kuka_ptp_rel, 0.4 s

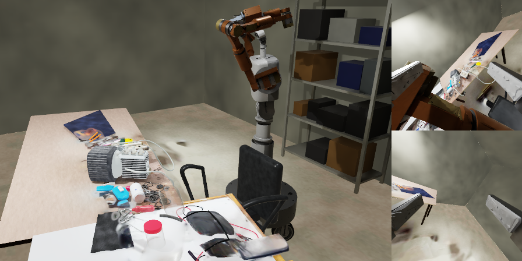R joints 130 18 5 -118 108 126 31, 190 -529 689, 100 3 3, 2 -89 46, 84. L joints -74 49 -56 -117 -114 148 -59, 304 450 692, 96 1 -28, -17 -78 -60, 84. Base. Head 0 25. Camera 480 2334 798, 1 -94 -34, -100 -1 0

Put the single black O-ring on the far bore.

L: GRIP(83.8)
SET_base({forward 18.2, left -7.1, turn_left -0.80})
